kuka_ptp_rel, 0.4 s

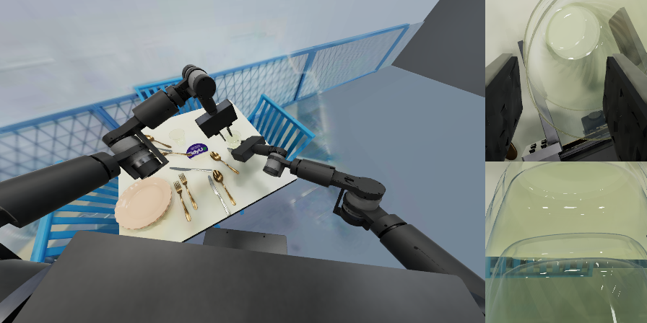R joints 156 -104 -10 41 54 -14 26, 640 101 40, 51 67 -54, -80 61 0, 71. L joints -152 -100 139 -57 -42 91 -87, 623 133 131, 16 -22 -96, 59 -76 28, 32. Torso joints 503. Base. Head 6 54. Camera 152 8 609, 56 6 -82, 10 -99 0

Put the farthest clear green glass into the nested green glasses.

R: GRIP(64.9)
L: PTP_REL {A1 0.73, A2 2.32, A3 -2.40, A4 -1.03, A5 0.36, A6 1.20, A7 2.77}
L: GRIP(31.6)
SET_base({forward 0.0, left 0.0, turn_left -0.11})
